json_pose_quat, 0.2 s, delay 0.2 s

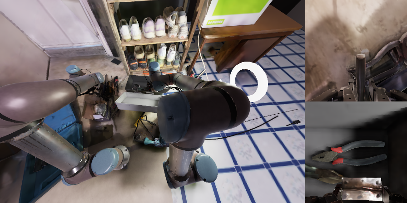R 581 19 69, 7 0 -100, -8 -100 0, 72. L 537 604 51, -1 1 -100, 87 -49 -1, 31. Camera 77 -3 770, 47 5 -88, 5 -100 -3
{"right": {"position": [0.581, 0.019, 0.069], "rotation": [0.000, 0.999, -0.040, 0.036], "gripper": 0.072}, "left": {"position": [0.537, 0.604, 0.051], "rotation": [0.004, -0.863, -0.505, 0.001], "gripper": 0.031}}

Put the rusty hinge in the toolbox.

{"right": {"position": [0.580, 0.019, 0.034], "rotation": [0.000, 0.999, -0.039, 0.034], "gripper": 0.032}, "left": {"position": [0.536, 0.604, 0.038], "rotation": [0.005, -0.864, -0.504, 0.003]}}
